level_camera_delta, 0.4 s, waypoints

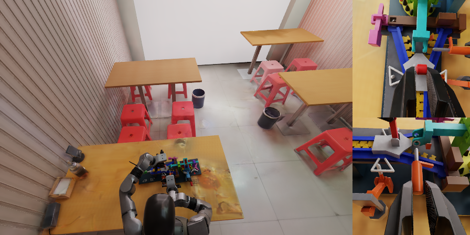R -70 998 366, -11 48 87, 99 -4 14, 11. L -112 961 436, 55 82 11, 19 0 -98, 10. Camera 1085, -2 74 67, 100 3 0

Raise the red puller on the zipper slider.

R500500500500500500489 L512502500500500498498
